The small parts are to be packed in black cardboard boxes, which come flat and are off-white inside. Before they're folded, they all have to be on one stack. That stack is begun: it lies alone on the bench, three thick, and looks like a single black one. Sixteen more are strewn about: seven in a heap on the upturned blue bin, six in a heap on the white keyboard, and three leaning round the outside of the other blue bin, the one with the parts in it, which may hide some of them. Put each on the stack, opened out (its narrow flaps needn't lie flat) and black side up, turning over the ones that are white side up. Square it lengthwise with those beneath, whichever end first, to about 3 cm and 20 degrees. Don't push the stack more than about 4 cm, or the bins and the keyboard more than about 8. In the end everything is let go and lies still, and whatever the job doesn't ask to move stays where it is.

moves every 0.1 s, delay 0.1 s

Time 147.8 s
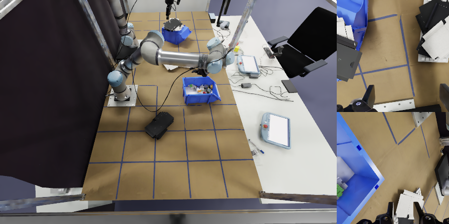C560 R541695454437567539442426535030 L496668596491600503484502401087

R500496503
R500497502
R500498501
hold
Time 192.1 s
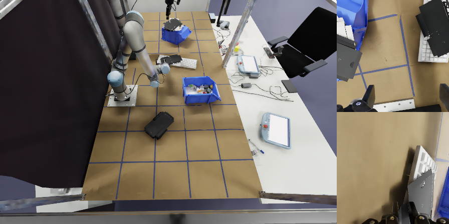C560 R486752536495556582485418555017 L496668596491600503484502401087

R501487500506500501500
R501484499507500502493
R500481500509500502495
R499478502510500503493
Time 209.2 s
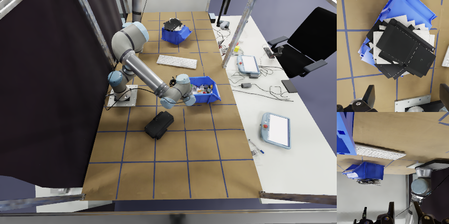C560 R508698441474530592405507471028 L511655680491596472505473404087

R497492532506499491500
R498496518503499495500
R499498510502500497500
R499499505
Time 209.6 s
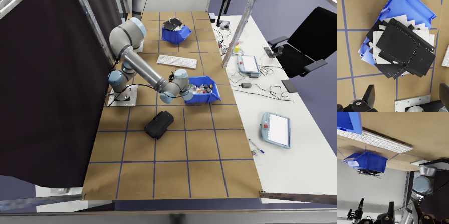C560 R507696450476527593406518470028 L511655680491596472505473404087

R500499503
hold
hold
hold
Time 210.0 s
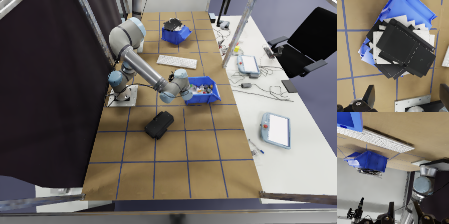C560 R507695451476527593406520471028 L511655680491596472505473404087

R502500503
R506499511502500498500
R513499525504500495500
R521497543507500491500
R529496562509500487500
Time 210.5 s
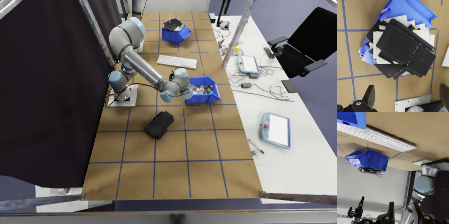C560 R508695454477526594407522471028 L511655680491596472505472404087

R535495580512501484500
R539494598514502481500
R541493614516503478500
R540493629516504476500
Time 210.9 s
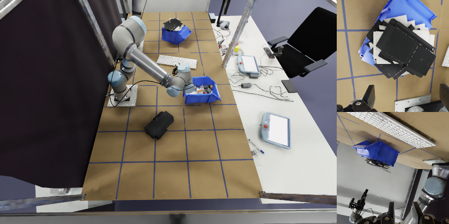C560 R515694472480519596410536475028 L511655680491596472505472404087

R530495602513503481500
R527496610512504480500
R523497620512506479500
R519499637513507476500
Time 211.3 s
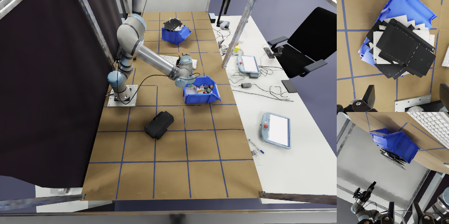C560 R523692500486510598418554483028 L511655680491596472505473404087

R513500611510506481500
R507502620510507480500
R500505626509509479500
R498505601506507483500
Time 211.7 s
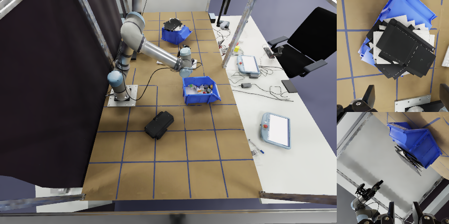C560 R527692530493503600428569493028 L511655680491596472505473404087

R491508611506509481500
R482512618504510480500
R474516629503511478500
R477514602502509482500
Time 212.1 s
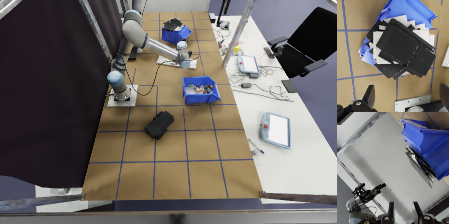C560 R525693558500497600440580502028 L511655680491596472505473404087

R469517603500509481500
R462520601499510481500
R454524604497510480500
R447527603496511479500
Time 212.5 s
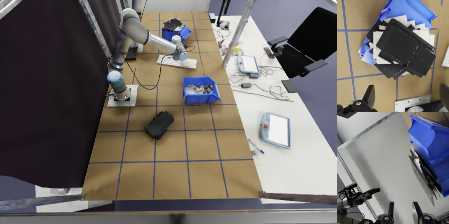C560 R517697584508496600454589507028 L511655680491596472505473404087

R443529595494510479500
R443529584494509481500
R445527572493508482500
R451524559494507485500
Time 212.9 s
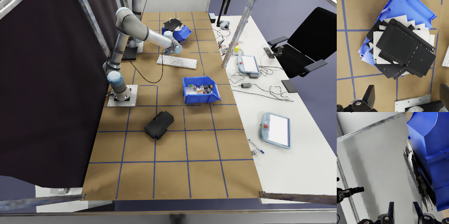C560 R504703607516497599471595507028 L511655680491596472505473404087

R459520545495506488500
R470515532496504491500
R481510520497502495500
R489507511498501497500
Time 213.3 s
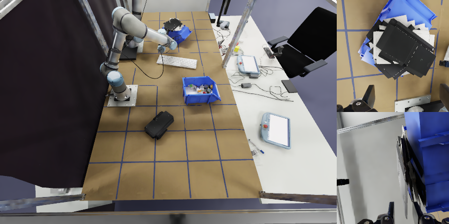C560 R493708619521500598482598504028 L511655680491596472505473404087

R495504506
R499502503
R500502502
hold
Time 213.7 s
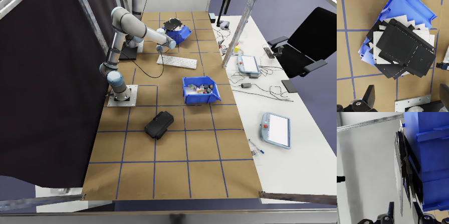C560 R491709621521501598484599503028 L511655680491596472505473404087

hold
hold
hold
hold
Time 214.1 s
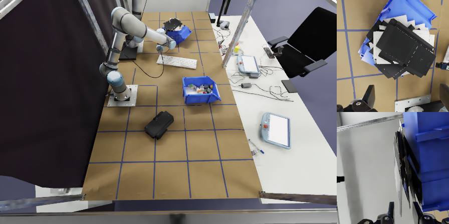C560 R491709621521501598484599503028 L511655680491596472505473404087

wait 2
R502499505500500500512
R503499511500500500512
R504499517500500501512
R505499520500500501512
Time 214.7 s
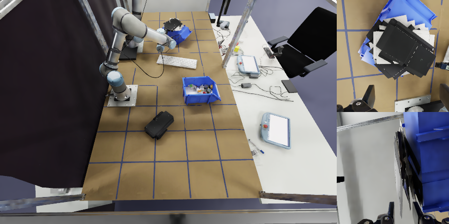C560 R492709622521501598484599503030 L511655680491596472505473404087

R505499521500500501507
R506500522
R506500522
R506500523
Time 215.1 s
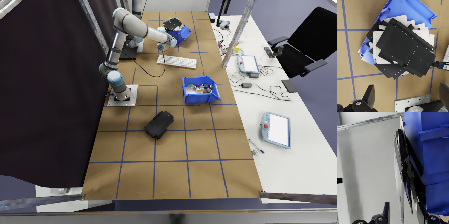C560 R493709627521501598484599503039 L511655680491596472505473404087

R505500524
R504501521
R503501517
R503501513
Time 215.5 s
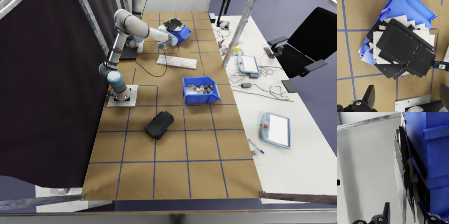C560 R494709633521501598484599503040 L511655680491596472505473404087

R502501509500500500460
R501500507500500500460
R501499504500500500460
R500498503
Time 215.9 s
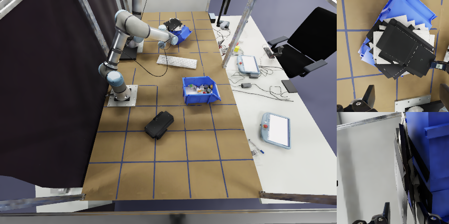C560 R495709635521500598484599503036 L511655680491596472505473404087

R500497501500500500468
R500497501500500500482
R500497500
R500496500
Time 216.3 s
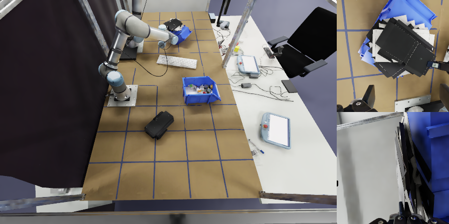C560 R495709636521500598484599503001 L511655680491596472505473404087

R499490499
R498485497
R497479496
R497480496
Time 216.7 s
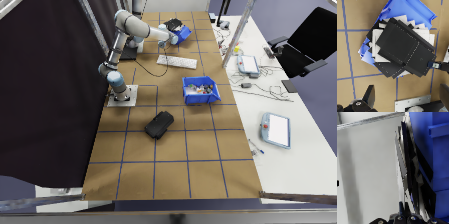C560 R495707636521501598484599503001 L511655680491596472505473404087

R497479495
R496479494
R496477494
R497480494
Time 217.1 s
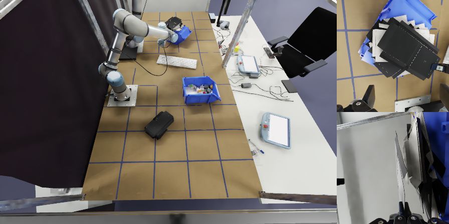C560 R494702635521500598484599503001 L511655680491596472505473404087

R497485495
R498490497
R499494498
R499496498
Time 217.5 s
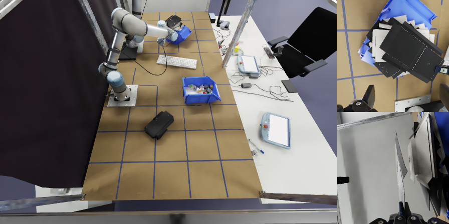C560 R494699634521500598484599503001 L511655680491596472505473404087

R500498499
R500498499
hold
hold
